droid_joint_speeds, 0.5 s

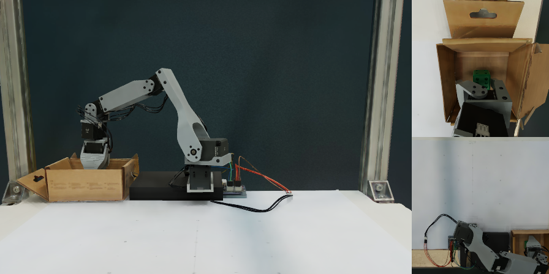R joints 110 29 -9 65 22, -51 -158 26, 1 -6 -100, -100 -4 -1, 38. Camera 506 10 167, -99 0 -14, 0 100 0

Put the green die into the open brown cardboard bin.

[0.02, -0.40, -0.03, 0.22, 0.03, 0.51]
